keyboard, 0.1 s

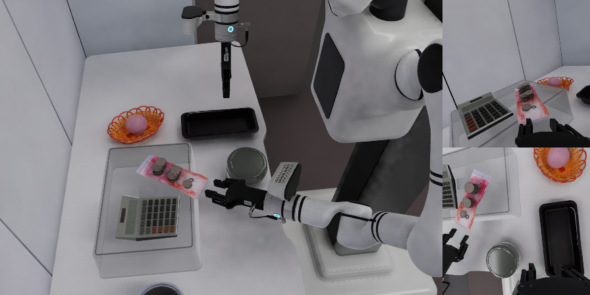R 13 646 758, 1 97 -24, -3 24 97, 37. L -16 739 500, -88 25 41, 47 23 85, 37. Camera 855, 0 76 65, 100 0 0

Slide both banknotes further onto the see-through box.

R> x1 L> i1 l1 z2
